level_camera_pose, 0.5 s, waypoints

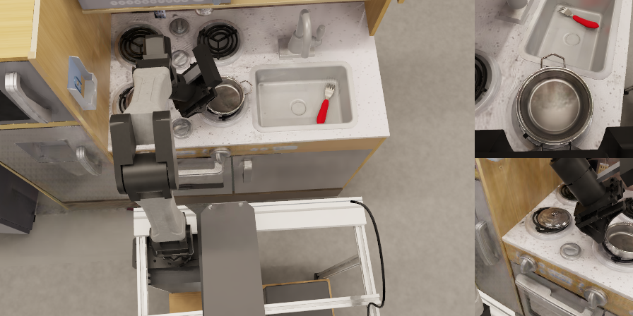R -92 1082 480, 59 78 22, 36 -1 -93, 33. Camera 1128, 0 95 30, 100 0 0
R477770370559578522536499407033

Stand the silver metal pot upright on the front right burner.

R477770372560576523536500407015
